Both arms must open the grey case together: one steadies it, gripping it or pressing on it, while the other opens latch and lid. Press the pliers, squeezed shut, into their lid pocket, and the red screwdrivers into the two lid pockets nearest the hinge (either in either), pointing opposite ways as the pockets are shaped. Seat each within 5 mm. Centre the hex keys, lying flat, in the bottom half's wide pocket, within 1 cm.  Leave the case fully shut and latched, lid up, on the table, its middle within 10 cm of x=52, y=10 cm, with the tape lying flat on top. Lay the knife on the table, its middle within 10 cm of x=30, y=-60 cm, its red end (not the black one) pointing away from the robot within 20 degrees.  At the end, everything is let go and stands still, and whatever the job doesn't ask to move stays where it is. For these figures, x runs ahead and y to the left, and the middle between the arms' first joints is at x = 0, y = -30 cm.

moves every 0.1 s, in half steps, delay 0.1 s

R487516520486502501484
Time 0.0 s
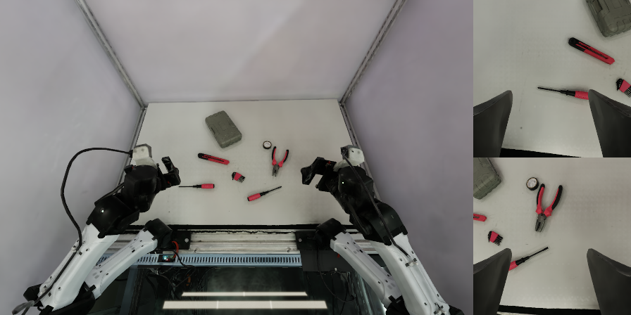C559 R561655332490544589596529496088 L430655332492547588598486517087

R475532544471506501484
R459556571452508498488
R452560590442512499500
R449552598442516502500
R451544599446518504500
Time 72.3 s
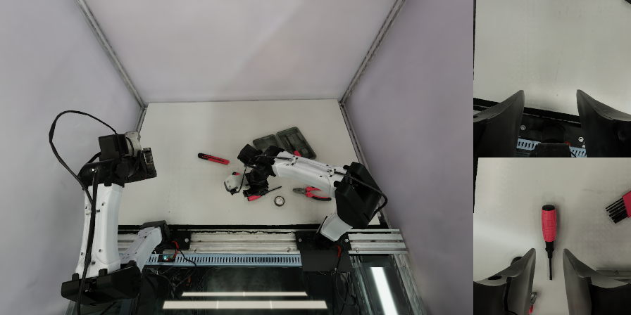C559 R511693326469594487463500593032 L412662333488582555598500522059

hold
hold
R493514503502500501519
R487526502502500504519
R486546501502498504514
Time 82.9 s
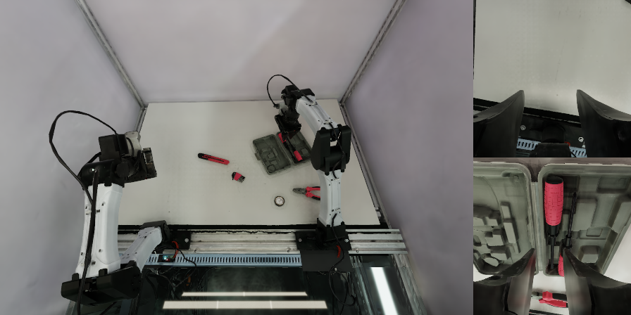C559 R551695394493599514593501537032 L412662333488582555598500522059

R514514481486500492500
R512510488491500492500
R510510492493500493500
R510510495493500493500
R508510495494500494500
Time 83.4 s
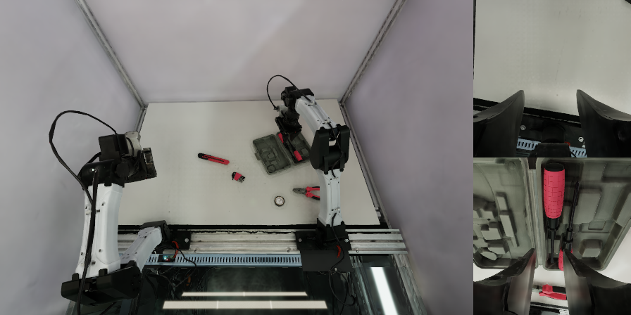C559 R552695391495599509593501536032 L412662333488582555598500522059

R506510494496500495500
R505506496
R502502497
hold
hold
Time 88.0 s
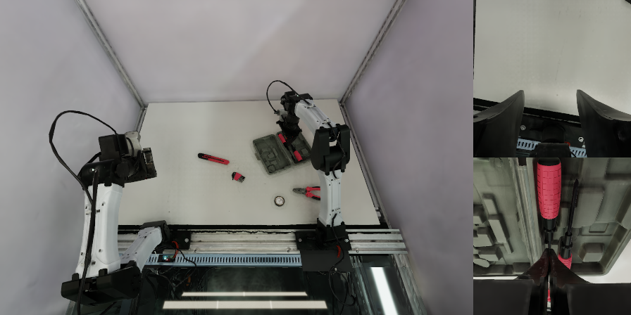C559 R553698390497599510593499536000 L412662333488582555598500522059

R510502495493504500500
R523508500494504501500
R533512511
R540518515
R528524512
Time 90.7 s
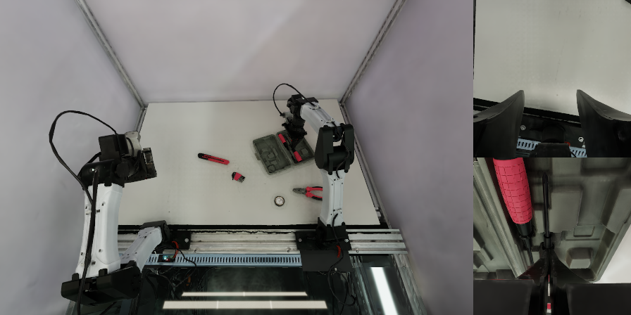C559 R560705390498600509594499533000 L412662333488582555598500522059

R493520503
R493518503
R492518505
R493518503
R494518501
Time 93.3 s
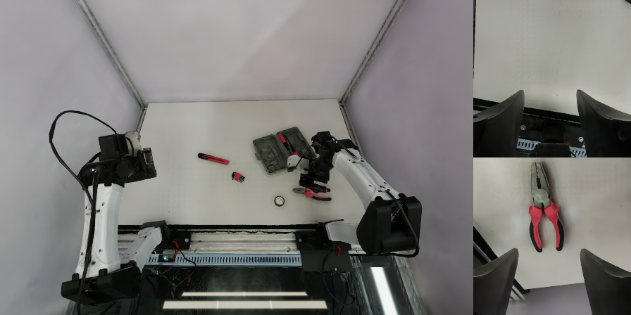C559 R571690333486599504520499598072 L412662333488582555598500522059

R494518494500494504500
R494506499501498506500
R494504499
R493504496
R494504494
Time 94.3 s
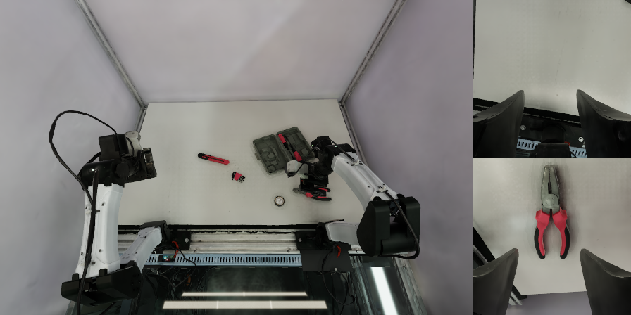C559 R570694332483599502516501599072 L412662333488582555598500522059

hold
hold
hold
hold
hold
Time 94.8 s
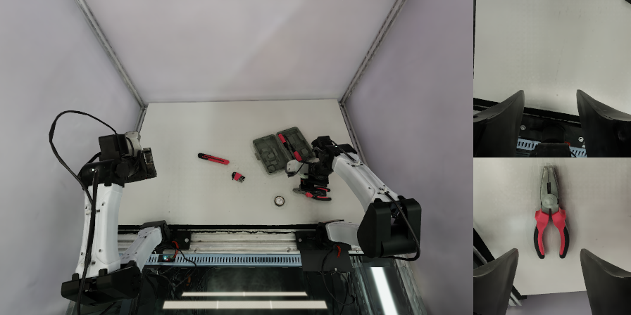C559 R570693332483598503516500599072 L412662333488582555598500522059

R499514506503504499500
R497526512504508500500
R495544516504512500500
R493554519504516500500
R494560517503514499500
R494562513501510498500
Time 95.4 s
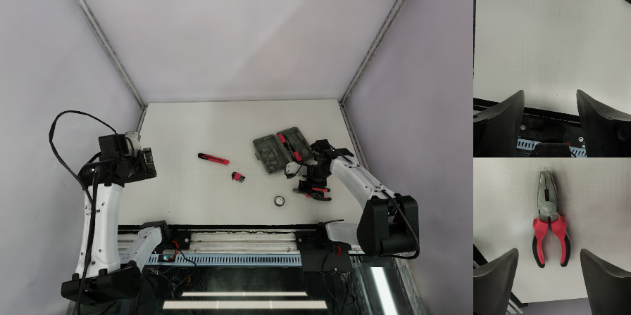C559 R570699332483598504519500598072 L412662333488582555598500522059

R495550511
R496540507500504500500
R496524510
R496514510
R496508507
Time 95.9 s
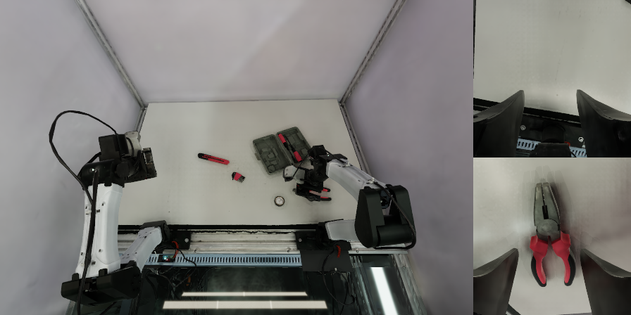C559 R570707332483598504522500598072 L412662333488582555598500522059

R496506502
R497506501
R496506500
R497504498
hold
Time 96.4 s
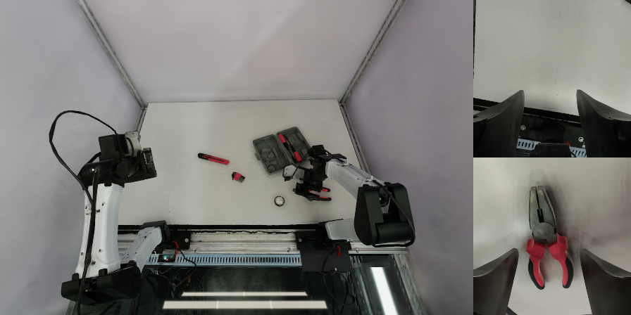C559 R570708333483598504523500597072 L412662333488582555598500522059

hold
hold
R500500500501498498460
R500500500501498498460
R500498500501498498460
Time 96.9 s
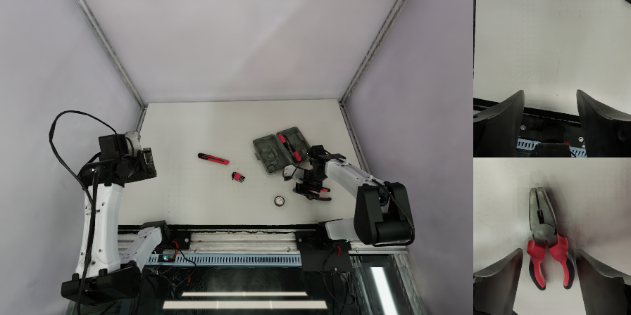C559 R570708332483598503523501597054 L412662333488582555598500522059

R501498503501500498460
R502498501501500498460
R501498503501500498460
R502498497498500499490
R502498492
R504466490496502500490
R504436490494504499490
R502412523498518499490
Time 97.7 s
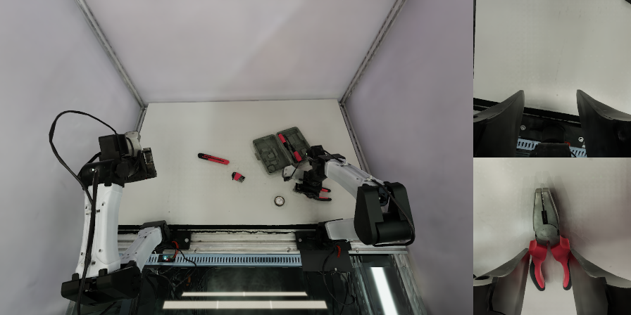C559 R570707331484599501523503597046 L412662333488582555598500522059

R502398565503534499490
R502414600506550499490
R506440612498560499490
R511462612494568499490
R515464613494572499490
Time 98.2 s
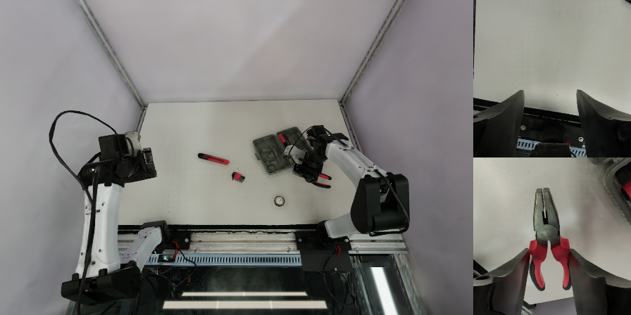C559 R568694346483598507541500591045 L412662333488582555598500522059

R516460615498572496490
R516458615498572496490
R515458613498570496490
R518462608495570497490
R519462603495568497490
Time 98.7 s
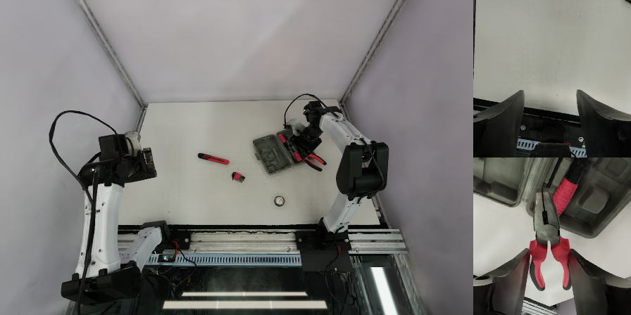C559 R567690373487598512575501566045 L412662333488582555598500522059

R521462600495568497490
R521476600499564497490
R521490600502560497490
R523528566502542497490
R523556535502526497490
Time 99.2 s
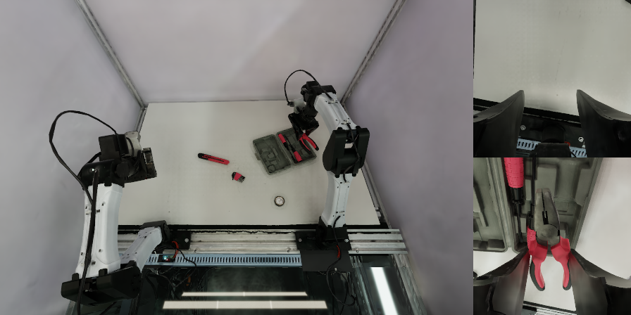C559 R566688393491598517591501541045 L412662333488582555598500522059

R525558501498514496490
R524546496499510497490
R523518509504508498490
R523502516508506498490
R523492516508506498490
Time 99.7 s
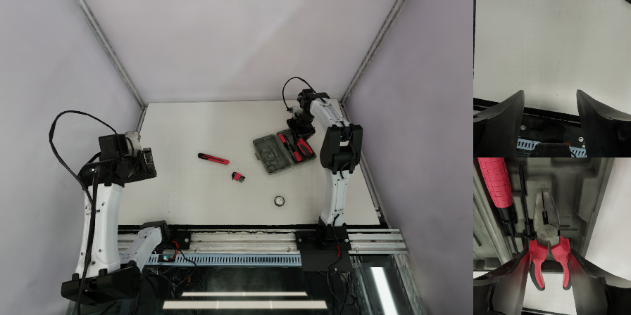C559 R566699392493599512593503535045 L412662333488582555598500522059

R522492514507506497490
R523492509505506496490
R524492507504506498490
R522490506504506498490
R516492505
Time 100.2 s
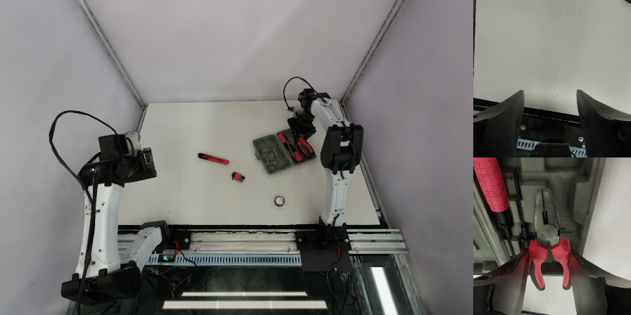C559 R568699393493599514594502534045 L412662333488582555598500522059

R507492504
R498492503
R493492503
R494492501
R494492501
R494492501
R494492501
R496492502
R499492502
R499492502
R499492502
R499494502
R499494502
R499494502
R499496502
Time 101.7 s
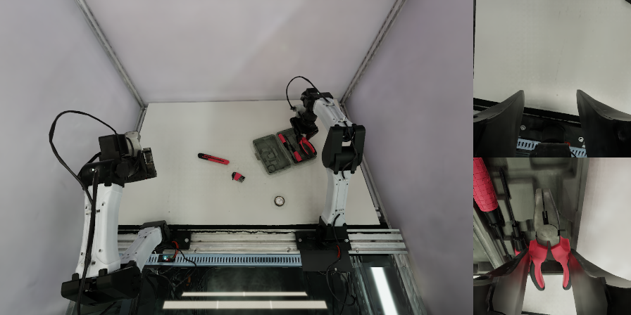C559 R570699394494599515595501532045 L412662333488582555598500522059

hold
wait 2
R497506505500502500490
R495512509500506500490
R495520509500508500490
R494528510503508499490
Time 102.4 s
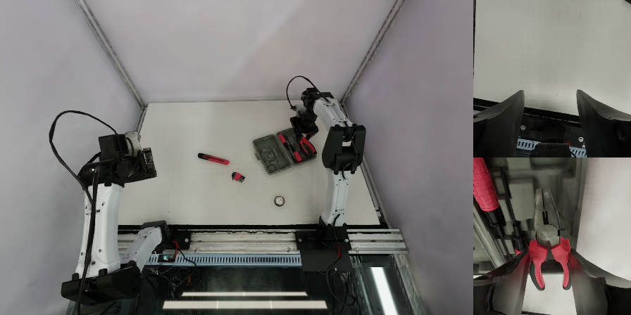C559 R570698394494599515595501531045 L412662333488582555598500522059

R494536510
R495544504
R498552496
R498556492
R498560487
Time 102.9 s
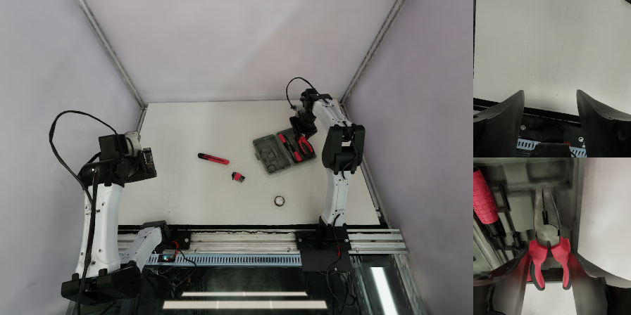C559 R569701396495598519596500528045 L412662333488582555598500522059

R499564483
R499560478494500499490
R500552477494500499490
R500544477491500499490
R500542477489500498490
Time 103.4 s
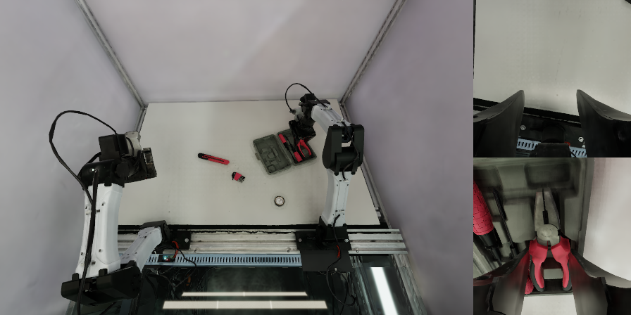C559 R569705395495598520596499528045 L412662333488582555598500522059

R500542477487500499490
R500542477487500499490
R500542477487500499490
R500542477487500499490
R500542477487500499490
R500540477487500499490
R499530478485500498514
R501518479484500499510
R501498484484500499510
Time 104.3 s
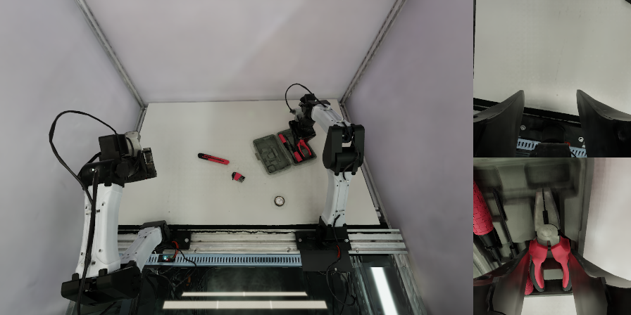C559 R569705395495598520596500528050 L412662333488582555598500522059

R502478492485500498500
R501460498489498498500
R500450500489498498500
R494466510489494498500
R489480526489490498500
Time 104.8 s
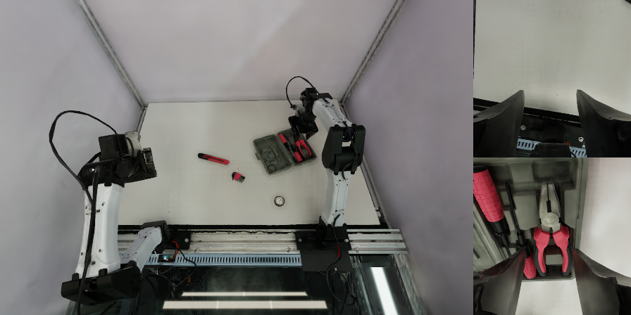C559 R569697396495598519596500528055 L412662333488582555598500522059

R486502531489490498500
R487516525489488498500
R492520505489490498500
R498518496489492498500
R500514493491494499500
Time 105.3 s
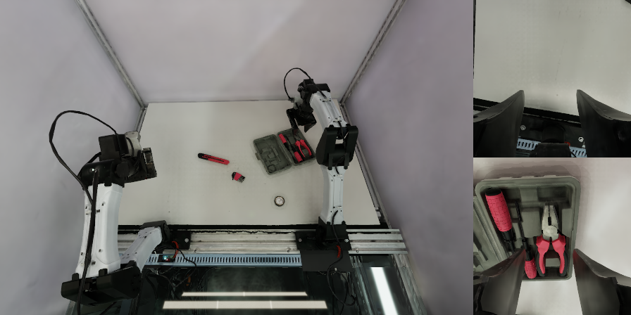C559 R567694403494598519595500530055 L412662333488582555598500522059

R499514497494494499500
R498516499494494499500
R500518500494494499500
R498516499496494500500
R498512499
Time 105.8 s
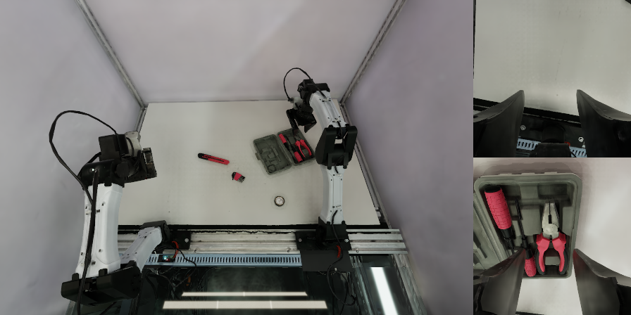C559 R567695402495598517595500531055 L412662333488582555598500522059

R498504499
hold
hold
hold
hold
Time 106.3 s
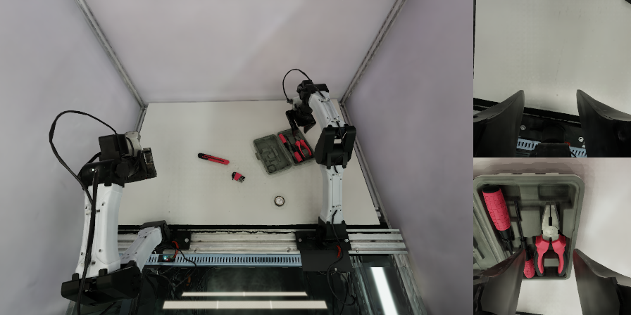C559 R567695402495599516594500533055 L412662333488582555598500522059

R500506500500502500460
R501510503502502501460
R501518503500502500460
R500526500500502500483
R500524500500502500489
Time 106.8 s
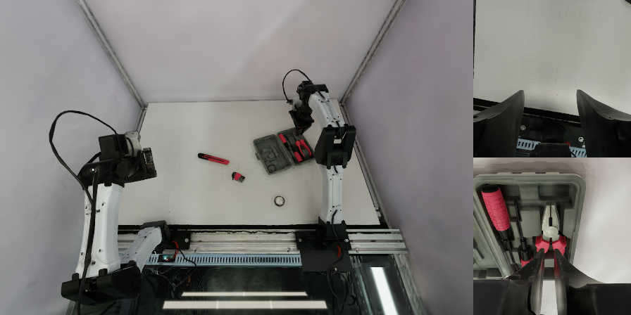C559 R567696402495599515594500533006 L412662333488582555598500522059

R501524498
R501512503
R500506504
R500500507
R500498507
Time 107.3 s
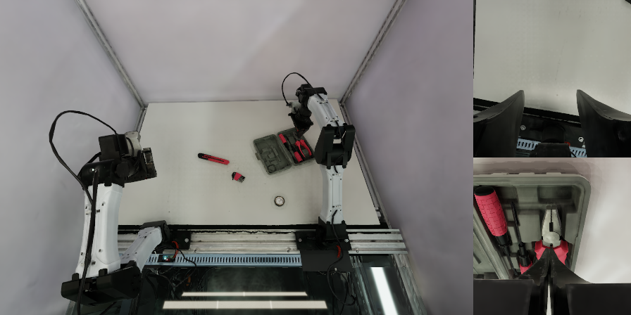C559 R567700401495599513594500533000 L412662333488582555598500522059

R500508504506502501500
R500516504507502500500
R501530498507500500500
R502522501509500501500
R501536494507502500500
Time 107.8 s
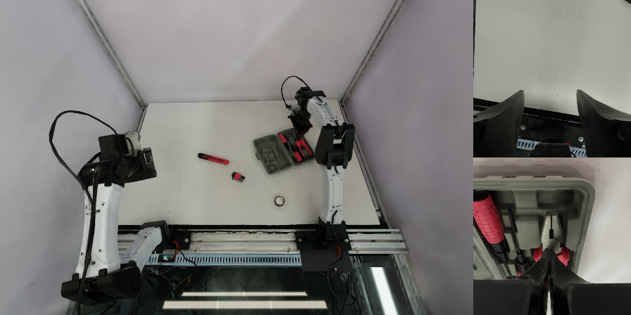C559 R567703401495599515594500533000 L412662333488582555598500522059

R502550489
R502564482
R502578478
R502578473490502501500
R501586468486502501500
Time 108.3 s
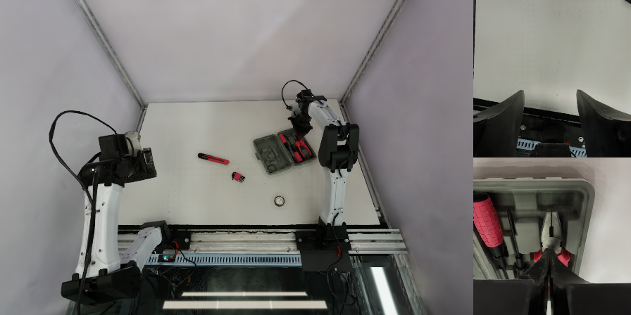C559 R567704401494597522594498533000 L412662333488582555598500522059

R502584466481502500500
R503584464481502500500
R504584463479502499500
R504586460478502498500
R503568464475502499500
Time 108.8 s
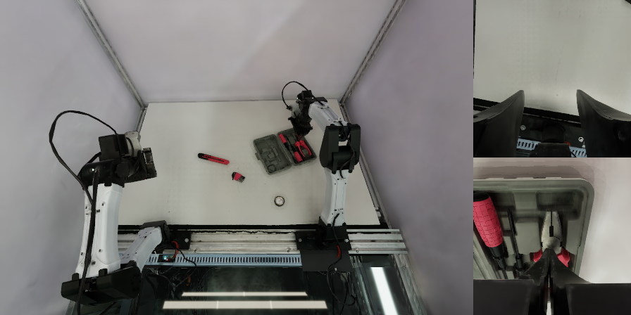C559 R567704401494597524594497533000 L412662333488582555598500522059

R504550470475502499500
R502532482477502500500
R502516497481502500500
R501516494484502499500
R501518494488502500500
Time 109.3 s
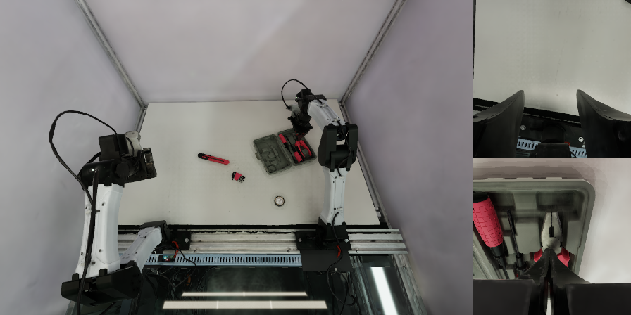C559 R567704401495598519594499533000 L412662333488582555598500522059

R501518494493502500500
R501516494
R502516497
R502516497
R502516497
R502516497
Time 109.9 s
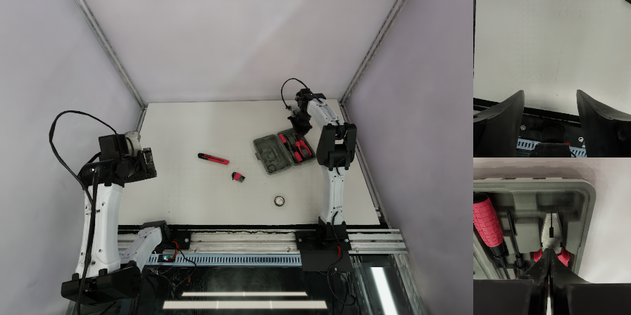C559 R567704401495598517594499533000 L412662333488582555598500522059

R502516497
R502516497
R502492489493502500540
R502466485488502500540
R504436490491502499540
R503408495496502500521
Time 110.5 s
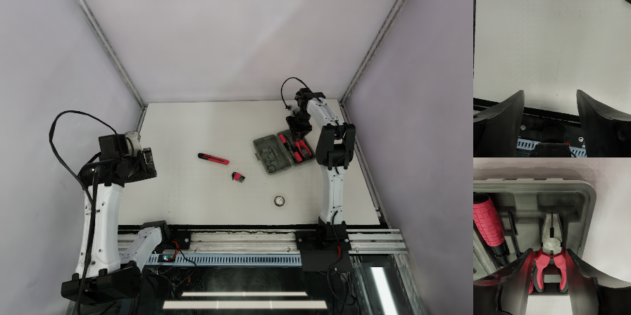C559 R567703401495599515594500534040 L412662333488582555598500522059

R473400483503494499517
R442408469504486500510
R400442434502474501500
R368448414504466500500
R354446401509462501500
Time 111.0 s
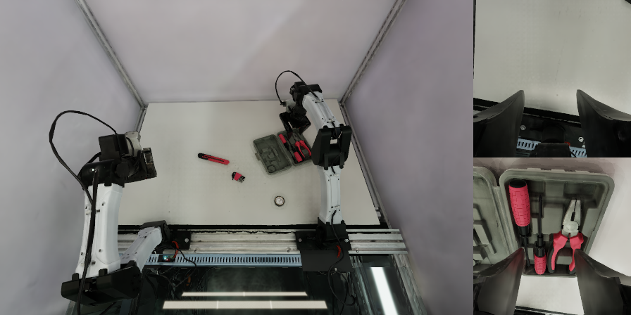C559 R558695396494599510591501541058 L412662333488582555598500522059

R350444412516464505500
R354452420517466506500
R357464419515468507500
R359468416513468506500
R357470412510468506500
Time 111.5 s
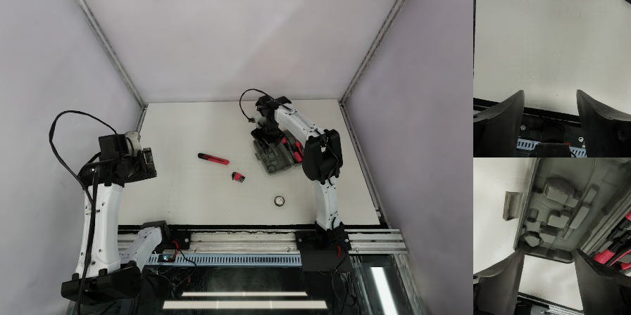C559 R524693373492599506573502568058 L412662333488582555598500522059

R357466412510468506500
R359464413512468507500
R369474426511472509500
R379484442513476510500
R425506470509490508500
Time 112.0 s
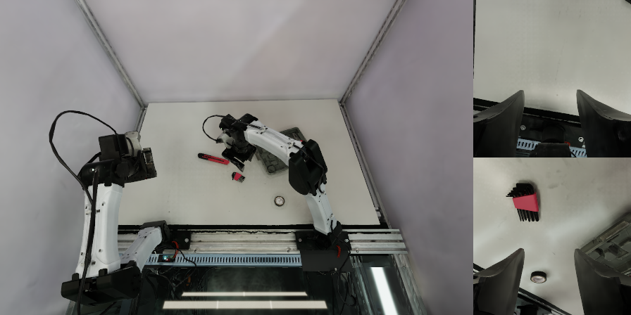C559 R498691355488599506554502584058 L412662333488582555598500522059

R466526491505498503500
R495520511503506502500
R505510515503508502500
R506502513503508502500
R508500514503508502500
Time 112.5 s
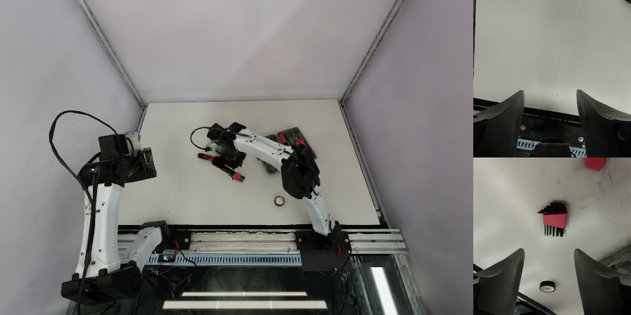C559 R491694351486599506548501588058 L412662333488582555598500522059

R509500512504508500500
R510500511504508500500
R510498511504506500500
R506494509503504502500
R502488508
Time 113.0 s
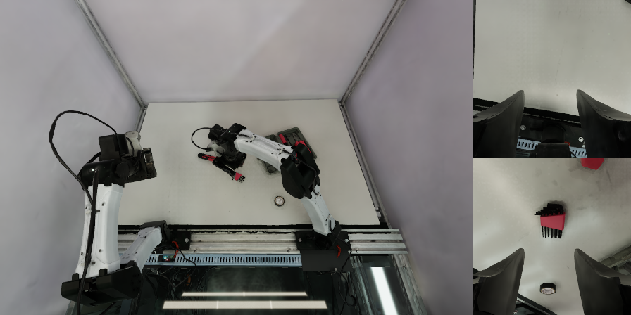C559 R492696352488599507550501586058 L412662333488582555598500522059

R498486503
R497486501
R498486499
R498486499
R498486499
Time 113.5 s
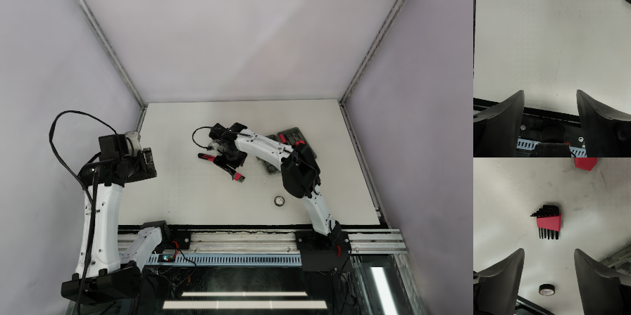C559 R492696353487599507551500586058 L412662333488582555598500522059

R499490497
R499494497
hold
R499504497
R499504497
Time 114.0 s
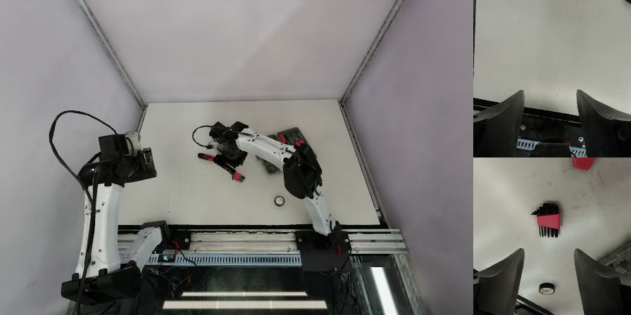C559 R492694353486599509551500586058 L412662333488582555598500522059

R499504497
R499504497
R499504497
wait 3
R494516501500502500500
R491530504502506501500
R490548505502508501500
R489564507502510501500
R490570508502508501500
R493574507
R497570505498504499500
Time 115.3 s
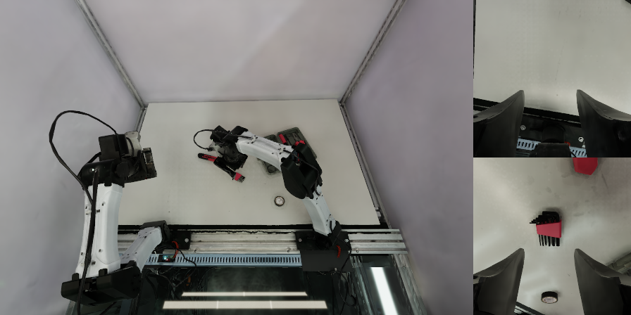C559 R492700353485598509554500584058 L412662333488582555598500522059

R498564503
R495550504
R494538501
R496530502
R497528501
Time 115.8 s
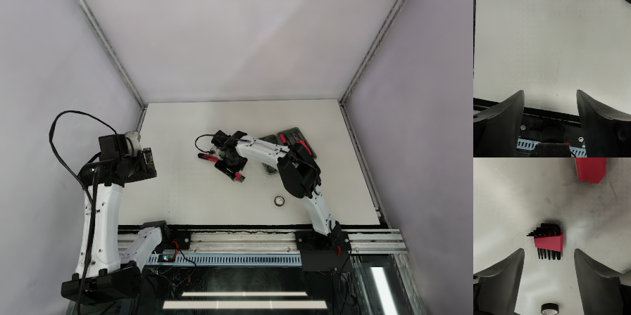C559 R492706353485598510554500584058 L412662333488582555598500522059

R500528500
R501524498
R502518497
R501506498
hold
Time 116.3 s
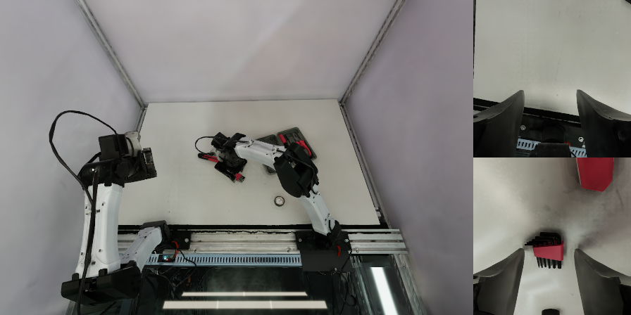C559 R492710353486599508555500583058 L412662333488582555598500522059

R499496502
R499496502
R499496502500500500460
R497496501500500500460
R497496501500500500460
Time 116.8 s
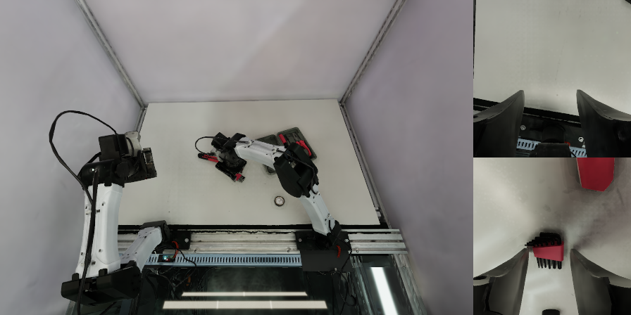C559 R492710353486599509555500583042 L412662333488582555598500522059

R497496501500498500467
R499496502500500500467
R499496502500500500467
R500496500499498497490
R504496498
R507458500499492497490
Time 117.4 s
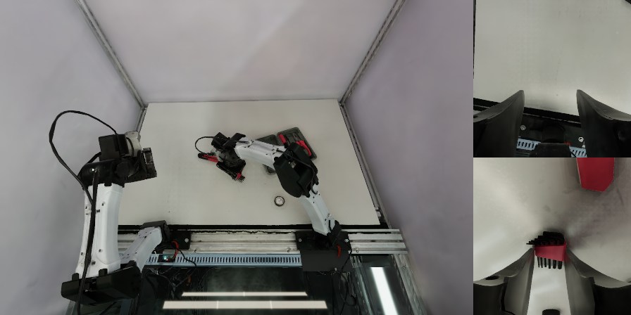C559 R491710353487599508555501583035 L412662333488582555598500522059

R514420504500484496490
R540402553507452497490
R564396598514420499490
R600418635517396499490
R624436654518386497490
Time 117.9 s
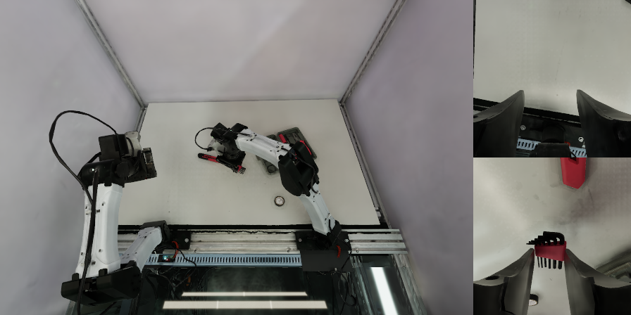C559 R494699361485598510538497593035 L412662333488582555598500522059

R624448657520382498490
R611456651520380498490
R579492619515398498490
R557522591512420500490
R530542539503448499490
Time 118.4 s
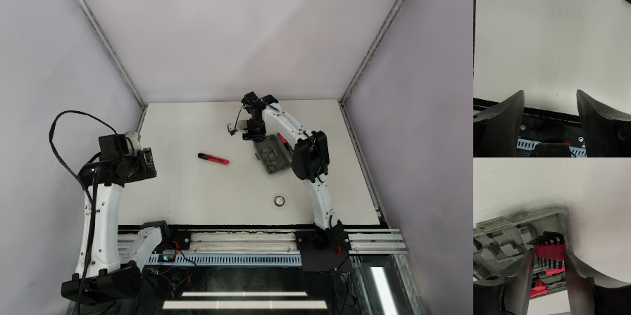C559 R517691392481597514484483597035 L412662333488582555598500522059

R508542510497468501490
R497526498498480503490
R494518494497488505490
R495512497497492505490
R495508497497494505490
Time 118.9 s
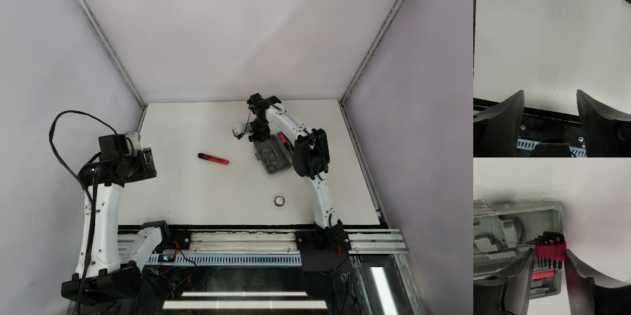C559 R520696395481598511469484594035 L412662333488582555598500522059

R496508495498494503490
R498508496498494503490
R498508496498496503490
R499504497
hold
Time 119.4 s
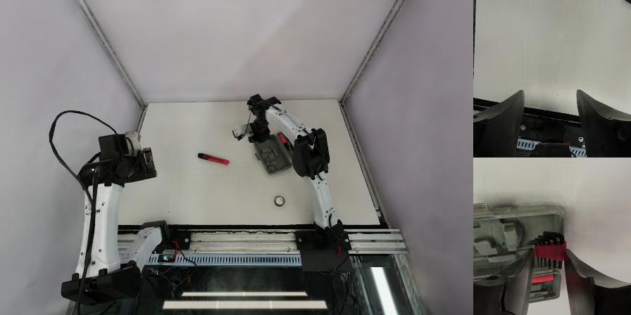C559 R520697394479597509467484593035 L412662333488582555598500522059

hold
R504498500
R504496500
R504496500
R503494502
